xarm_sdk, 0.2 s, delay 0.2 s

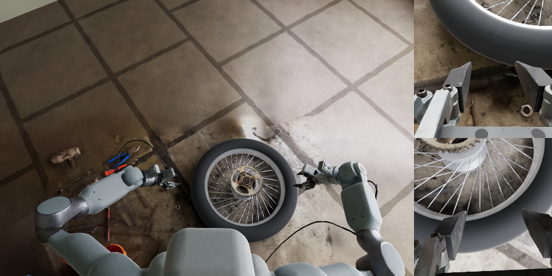R 473 -418 237, 19 46 -87, 92 -39 0, 61. L 477 160 184, 25 -59 -77, -92 -40 1, 46. Camera 25 4 1541, 45 1 -89, 3 -100 0
right.set_servo_cartesian([472.8, -418.3, 237.0, 179.8, -29.7, 67.4])
right.set_gripper_position(511)
left.set_servo_cartesian([476.6, 160.1, 184.1, 179.6, -39.6, -66.4])
left.set_gripper_position(389)

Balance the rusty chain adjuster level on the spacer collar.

right.set_servo_cartesian([472.6, -418.2, 236.7, 179.8, -29.8, 67.3])
right.set_gripper_position(518)
left.set_servo_cartesian([478.0, 254.6, 116.4, 180.1, -33.2, -71.5])
left.set_gripper_position(392)
